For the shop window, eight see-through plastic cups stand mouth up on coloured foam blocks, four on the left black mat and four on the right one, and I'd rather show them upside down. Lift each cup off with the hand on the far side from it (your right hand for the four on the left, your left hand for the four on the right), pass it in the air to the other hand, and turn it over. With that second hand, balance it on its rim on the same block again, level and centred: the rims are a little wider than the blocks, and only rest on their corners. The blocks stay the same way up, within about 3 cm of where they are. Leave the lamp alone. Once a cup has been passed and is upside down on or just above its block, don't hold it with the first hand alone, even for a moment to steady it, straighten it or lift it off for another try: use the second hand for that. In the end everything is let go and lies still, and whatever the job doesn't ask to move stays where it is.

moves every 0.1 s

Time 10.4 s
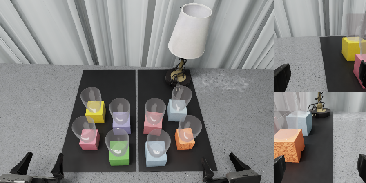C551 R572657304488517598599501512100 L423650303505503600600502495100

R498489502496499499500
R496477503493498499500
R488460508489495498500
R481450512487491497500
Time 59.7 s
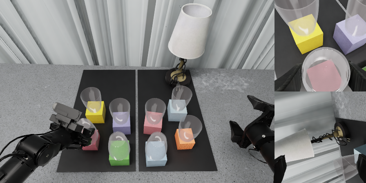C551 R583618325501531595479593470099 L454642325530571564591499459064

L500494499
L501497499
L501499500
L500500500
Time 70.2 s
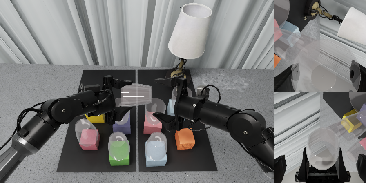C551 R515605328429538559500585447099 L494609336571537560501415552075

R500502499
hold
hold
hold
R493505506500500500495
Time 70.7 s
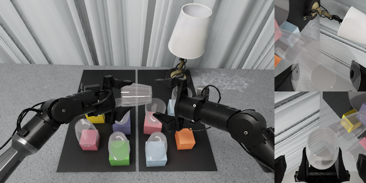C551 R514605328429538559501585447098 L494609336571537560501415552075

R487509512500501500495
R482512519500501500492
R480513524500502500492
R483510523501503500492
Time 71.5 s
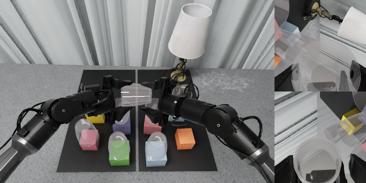C551 R505612335429539558501583445075 L494609336571537560501415552075

R501496505502501500492
R501497505502501500492
R501498504502501500492
R501500503501501500492
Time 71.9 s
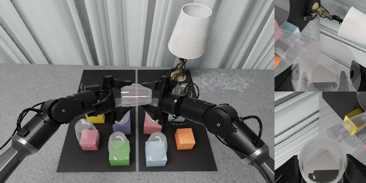C551 R505611335429538559500584446064 L494610336571537560501415552075

R501501502501501499492
R501500502501501499495
R501500502501501500495
R501501502501500500506
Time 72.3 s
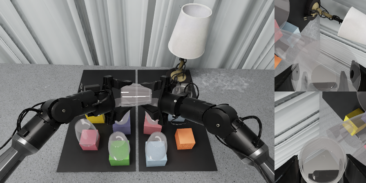C551 R505611335429538559500584446064 L494610336571537560501415552075

hold
hold
hold
hold
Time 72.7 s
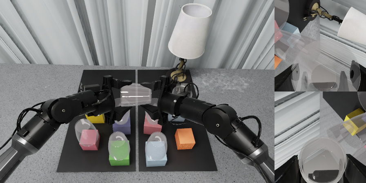C551 R505611335429537559499584446064 L494610337571537560501414552075

hold
hold
L500499499499500500526
L500499499499500500526
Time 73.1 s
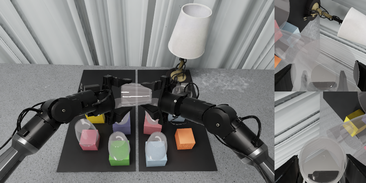C551 R505611336429537559501585447064 L494609337571537560500415553091

L492495493500500500516
R499498498 L484492488
R506496498502499497500 L471489480501499502500
R512494498506498492500 L462490475501498503500
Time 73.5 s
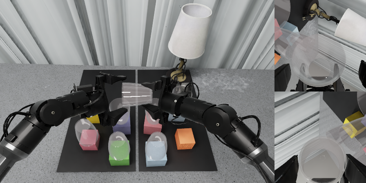C551 R506612337430538560502585448064 L488605333570536561498415552099

R522493497512495484500 L450498475502493505500
R528490494516492479500 L441507477503489507500
R535490490520490473500 L434520482504484509500
R539491488523488468500 L432529487505481510500
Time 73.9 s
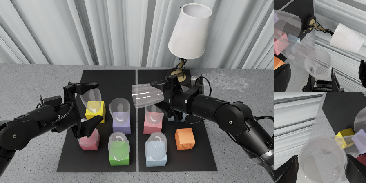C551 R517610337435544562527590465064 L468605324559535572495412547099

R541496485523486463500 L438534491505480511500
R542501484523485461500 L444535495506481511500
R540507483520484459500 L453530499506483510500
R539513483518484458500 L460527501505485509500
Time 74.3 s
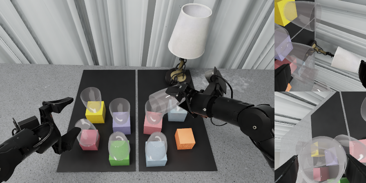C551 R531610333445553565567575496064 L451614319541535584494409541099

R537522484515484458500 L475519504503490508500
R536528484513484457500 L486512506502495506500
R532538486510483457500 L493508508501497504500
R530545488509484458500 L496507507500499504500
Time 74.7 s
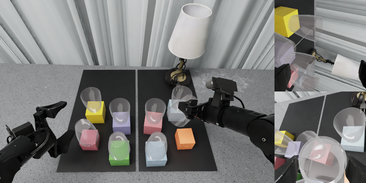C551 R543618329460564566591535521064 L447616319535534587494408538099

R522551491506485463500 L496507507500499503500
R514553494505487468500 L496507507500499504500
R507545498504490479500 L498506507500499503500
R503538499503494487500 L499504505
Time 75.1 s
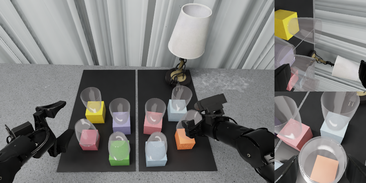C551 R547632326472571565593505535064 L446616319533533588495407537099

R501522501502497494500 L499503503
R500511501501499497500 L500503502
R500504501 L500503502
R500502501 L500502501
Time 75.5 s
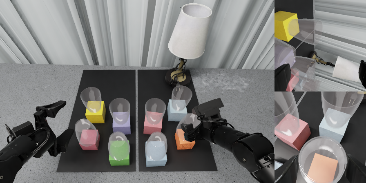C551 R548637326473570566593502537064 L446617320533534588496407537099

R501503501
R500503500
R500503500
R500503500
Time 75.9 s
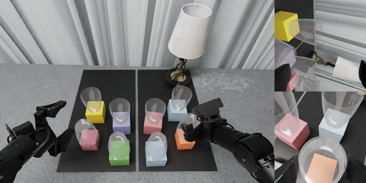C551 R548637326473570566593500538064 L446617320533534588496407537099

R500503500
R500503500
R500503500
R500502500
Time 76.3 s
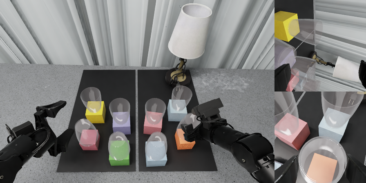C551 R548637326473570566593500537064 L446617320533534588496407537099

hold
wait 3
R501504499
R501508497501499499500
R501511497
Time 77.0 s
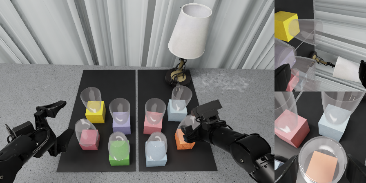C551 R548640325474572564593500537064 L446617320533534588496407537099

R501509497
R501505499503500501500
R500502500503500501500
R500501500
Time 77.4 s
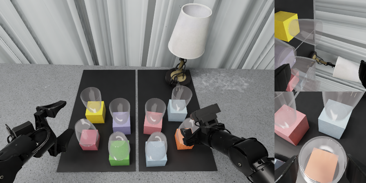C551 R548643325474571565593499538064 L446617320533534588496407537099

R500501500
hold
hold
hold
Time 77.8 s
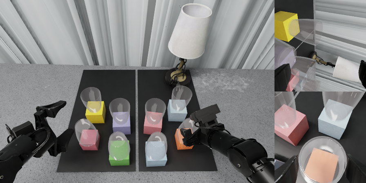C551 R548644325474571565593499538064 L446617320533534588496407537099

hold
hold
hold
hold
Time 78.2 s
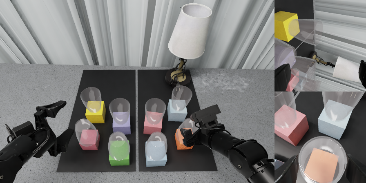C551 R548644325474571566593499538064 L446617320533534588496407537099

hold
R500499500500500500536
R500499500500500500536
R501488497500500500523
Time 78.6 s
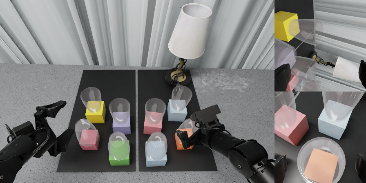C551 R548643325474570566593499538097 L446617320533534588496407537099

R503478493
R498462491500497500500
R492453491499494499500
R469456502497485498500
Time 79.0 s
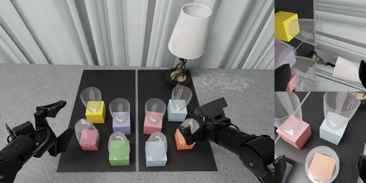C551 R547630324471569567591498541099 L446617320533534588496407537099

R448464513495478498500
R430477521495471498500
R422487523495469498500
R418494520497467499500
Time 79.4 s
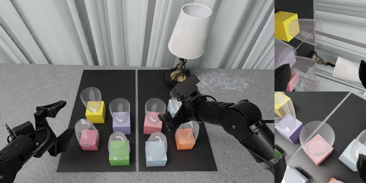C551 R525622333455572554575498566099 L446617320533534588496407537099

R416498516498467500500
R422503510499469502500
R427505504500472503500
R442508498500478504500
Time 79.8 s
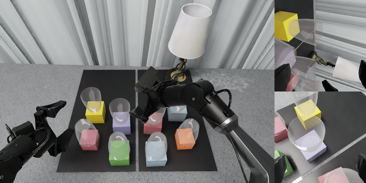C551 R500627340442573537551498586099 L446617320533534588496407537099

R454509495500482504500
R472501493500489505500
R485491492501494505500
R493483490501497505500
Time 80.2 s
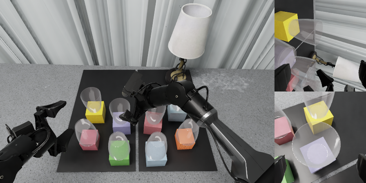C551 R492633341439573530542498591099 L446617320533534588496407537099

R495482489500497505500
R496482489500497505500
R496483489500497505500
R498485490500498504500
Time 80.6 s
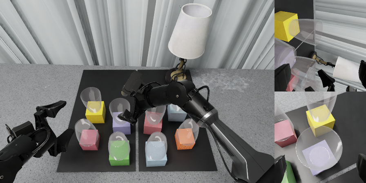C551 R491630340436571530541499591099 L446617320533534588496407537099

R499489492
R500494494
R500498496
R500501498
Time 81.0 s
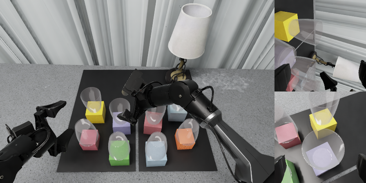C551 R491628338435570529540499592099 L446617320533534588496407537099

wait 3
R495510504
R490520507
R484529511
R480537514499501499500
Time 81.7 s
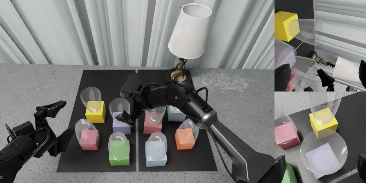C551 R488632340435570529540499592099 L446617320533534588496407537099

R482534513
R486527511
R492516507
R496508506
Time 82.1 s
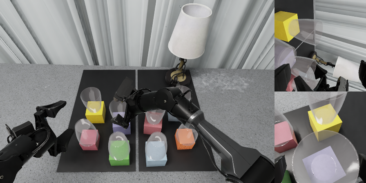C551 R483640341435571528539500592099 L446617320533534588496407537099

R499505504
R499504503
R499504503
R499504503
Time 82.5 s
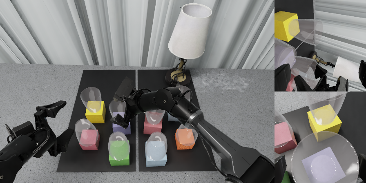C551 R483640342435570528540500592099 L446617320533534588496407537099

R500504503
R500503502
hold
hold
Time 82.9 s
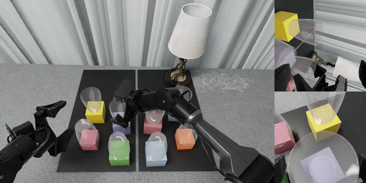C551 R483641342435571529540500592099 L446617320533534588496407537099

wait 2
R500500500500500500494
R500500500500500500494
R500500500500500500488
R500499500500500500488
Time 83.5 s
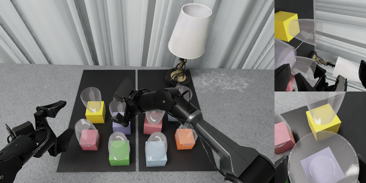C551 R483641342435571529540500592086 L446617320533534588496407537100

R500500500500500500488
R500499500500500500488
R500490500498502501488
R500481500496504503488
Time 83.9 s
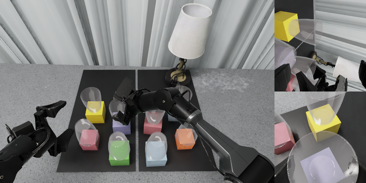C551 R483640342435570529541501591074 L446617320533534588496407537100

R502471499491510508494 L506497501499502499500
R504465498487515511494 L511495501498504498500
R508462498481521516494 L517491501497507496500
R512458497478525519504 L520488501496508495500
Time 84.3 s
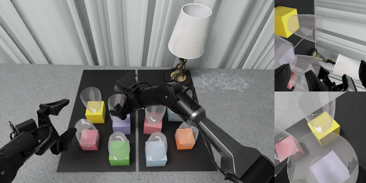C551 R483633342432568529555520581074 L449616321537535586495408540100

R515457496475528522500 L525486500496510494500
R515458495474529524500 L528485499496511494500
R516462494473529525500 L531484498496513494500
R516467493472529526500 L534482497495514493500
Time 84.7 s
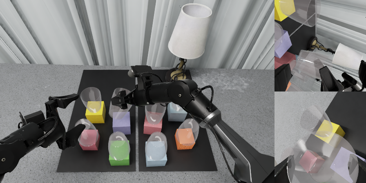C551 R488622340428561533568554549074 L457612323548537580495411544100

R517472495472530527500 L537481497495515492500
R518473497472530527500 L539481496495516492500
R520476498472529528500 L539481496496516492500
R522478498473529528500 L539482495497515492500
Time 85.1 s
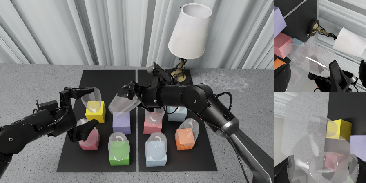C551 R493616337425553539559581504074 L469608325561537570496413550100

R523481497473529529500 L537485495497514493500
R524483498474529529500 L534486495498512493500
R523487499476527527500 L530489496498510494500
R522489500478525526500 L527491497499508495500
